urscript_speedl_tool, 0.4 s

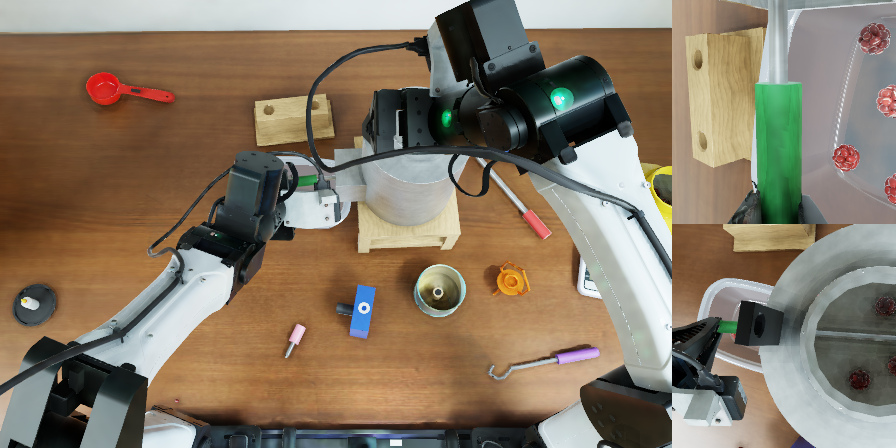R 79 574 329, -37 85 39, 93 32 19, 95. L -87 774 348, 18 70 69, 9 69 -72, 15. Camera 898, -1 94 35, 100 1 0

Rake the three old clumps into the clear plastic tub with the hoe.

speedl(in_tool([0.000, 0.000, 0.000, 0.00, 0.00, 0.00]), a=5) # right
rq_move(1) # right
speedl(in_tool([-0.033, -0.033, 0.023, -0.09, 0.26, 0.24]), a=5) # left
rq_move(255) # left
